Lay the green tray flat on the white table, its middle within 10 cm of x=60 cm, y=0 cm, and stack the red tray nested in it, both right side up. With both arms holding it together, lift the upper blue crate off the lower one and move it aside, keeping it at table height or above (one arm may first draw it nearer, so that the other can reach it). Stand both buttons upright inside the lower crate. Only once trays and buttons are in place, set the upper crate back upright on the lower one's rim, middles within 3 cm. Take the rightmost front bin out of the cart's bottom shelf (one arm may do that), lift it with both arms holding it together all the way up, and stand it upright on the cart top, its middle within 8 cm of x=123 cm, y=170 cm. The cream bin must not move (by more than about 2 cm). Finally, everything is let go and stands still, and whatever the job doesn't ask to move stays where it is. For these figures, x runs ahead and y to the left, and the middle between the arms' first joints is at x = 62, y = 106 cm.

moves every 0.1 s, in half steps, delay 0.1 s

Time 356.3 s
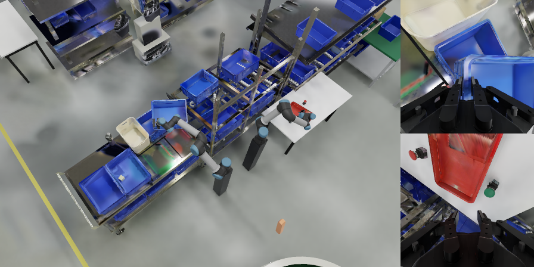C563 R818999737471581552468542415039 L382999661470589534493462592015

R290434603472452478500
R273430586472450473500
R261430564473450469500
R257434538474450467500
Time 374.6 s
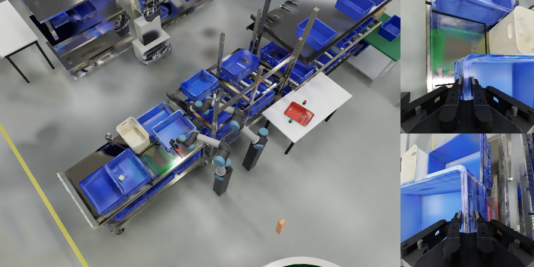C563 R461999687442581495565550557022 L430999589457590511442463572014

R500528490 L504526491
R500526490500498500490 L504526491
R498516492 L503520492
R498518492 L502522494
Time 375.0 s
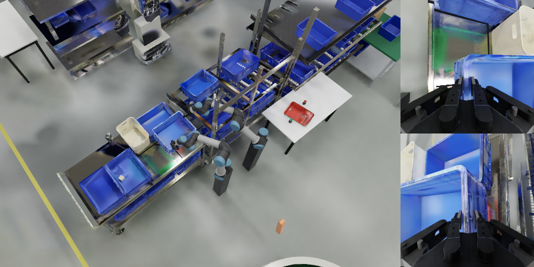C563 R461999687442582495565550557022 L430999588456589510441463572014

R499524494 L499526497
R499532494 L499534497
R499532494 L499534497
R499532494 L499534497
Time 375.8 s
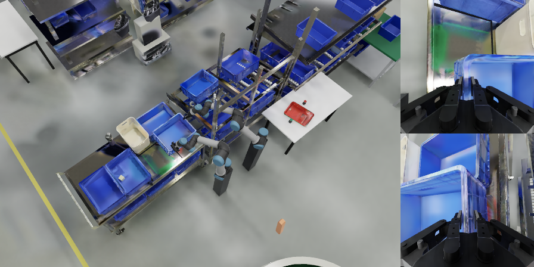C563 R461999686442581495565550557022 L431999588456589510441463572014

R499532494 L499536497
R499534494 L499536497
R499534494 L499536497
R499534494 L499536497
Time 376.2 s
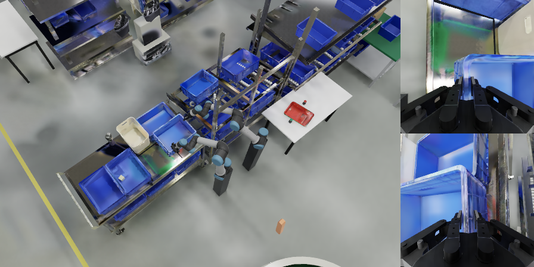C563 R461999686442581495565550557022 L431999588456589510441463572014

R499534494 L499534497
R499534494 L499536497
R499534494 L499536497
R499534494 L499536497
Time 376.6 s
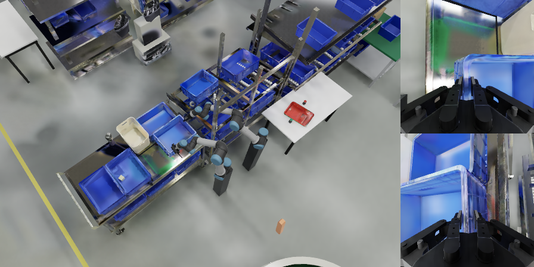C563 R461999687442581495565550557022 L431999588456589510441463572014

R499534494 L499536497
R499534494 L499536497
R499532494 L499534497
R499532494 L499534497
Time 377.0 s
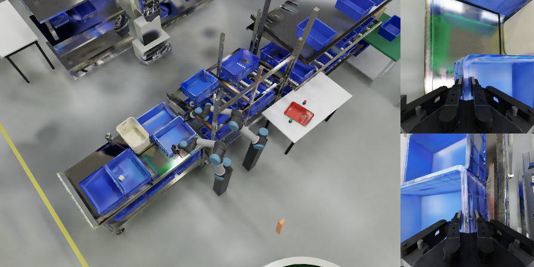C563 R461999687442581495565550557022 L431999588456589510441463572014

R502532494 L499534497
R502534494 L499536497
R499530494 L499532497
R499530494 L499532497
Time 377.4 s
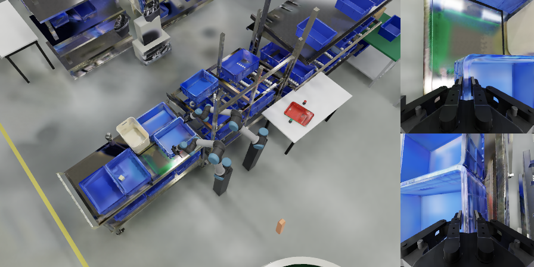C563 R462999686442581495565550557022 L431999588456589510441463572014

R499532494 L499532497
R499522494 L499524497
R499514494 L499514497
R501508496 L499508497
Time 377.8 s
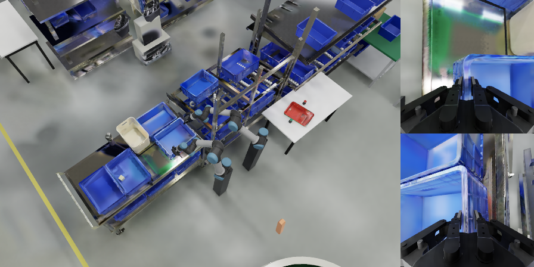C563 R461999687442581495565550558022 L430999588456589510441463572015

R501508496498498499540 L499508497500498500540
R499510494498498499540 L501508496500498500540
R501508496500500500540 L502506497500498500540
R502506497500500500540 L502506497500500500540
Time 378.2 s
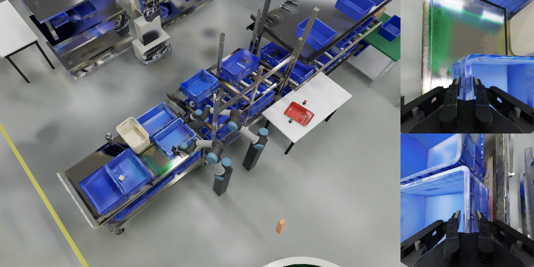C563 R461999686442581494564550558043 L430999588456589510441462571036

R504506498500500500530 L502504497498500499532
R502504497498500499517 L501502496498500499520
R518474503501500498505 L512472494500500500508
R531444504 L522438493
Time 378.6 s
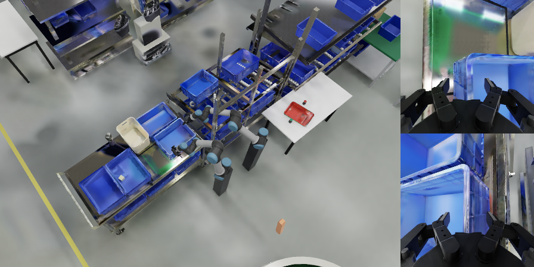C563 R462999686442581494565550558072 L431999588456589510441463571068

R535404505 L525398493
R528384505 L521380495
R517418504 L509414497
R507464505 L503460499
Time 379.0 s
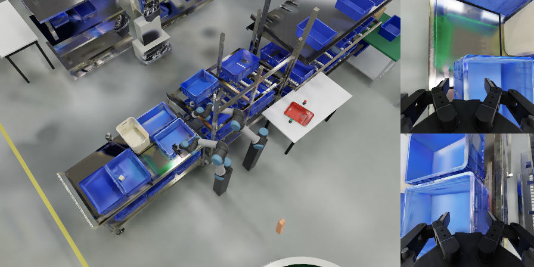C563 R467999686443582494564550558072 L435999587456589510441462571068

R499498504
R501500503
R502502504
R502504504
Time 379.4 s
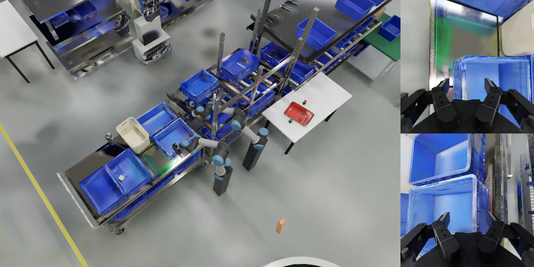C563 R467999686442582494564550558072 L435999587456589510441462571068

hold
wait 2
R504496505502502501500
R513484516504504505500
R529466532509506508500
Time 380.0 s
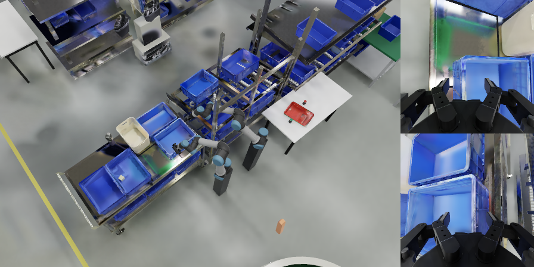C563 R468999687442581495565550558072 L435999587456589510441462571068

R546446549516508511500
R564430562523510516500
R582416571528512519500
R603406576531516522500
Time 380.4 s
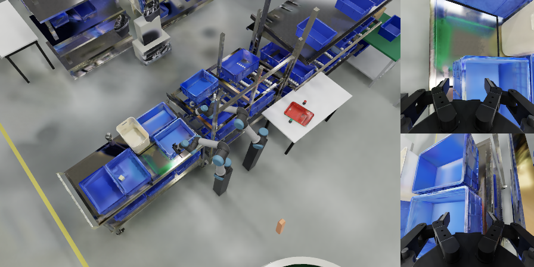C563 R478999697435575509563548560072 L435999587456589510441462571068

R625398577534518521500
R648394571537522523500
R667394564539524525500
R685396553539526525500
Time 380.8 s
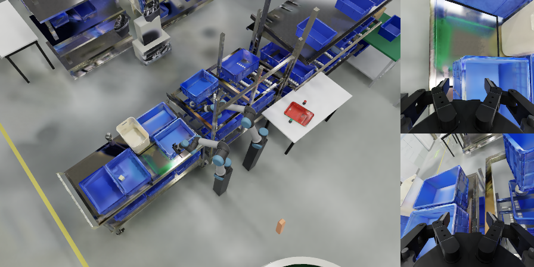C563 R504999711428560534565543562072 L435999587456589510441462571068

R700404541539528525500
R710412526537528523500
R717424514537530523500
R716436501534530521500
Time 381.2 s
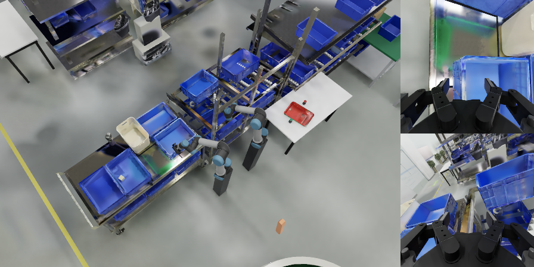C563 R541999717428538559570538560072 L435999587456589510441462571068

R710450488532530520500
R697462478529528518500
R680472472527524517500
R660482469521522515500
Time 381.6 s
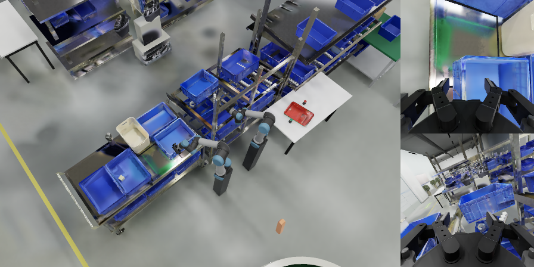C563 R578999713438517576576536554072 L435999587456589510441462571068

R630488471516518511500
R596494477512514508500
R559496485508508506500
R526500494503504502500
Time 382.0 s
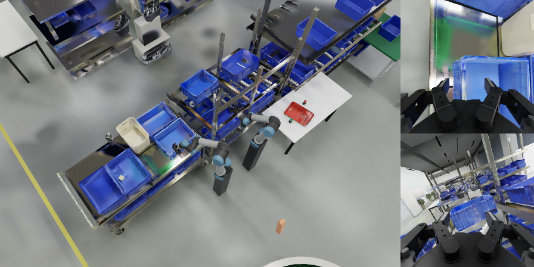C563 R598999709444506583579536550072 L435999587456589510441462571068

R507500497
hold
hold
hold
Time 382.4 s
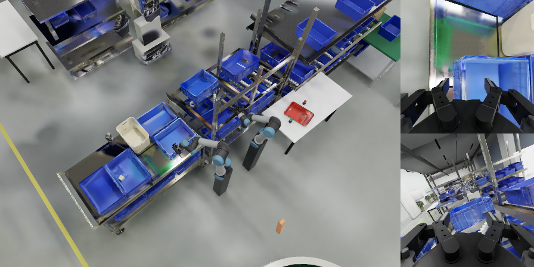C563 R599999709445506583579536550072 L435999587456589510441462571068

hold
R520492516503508502500
R577470558513530506500
R660442606524560512500
R747422625533590516500
R811418603536608518500
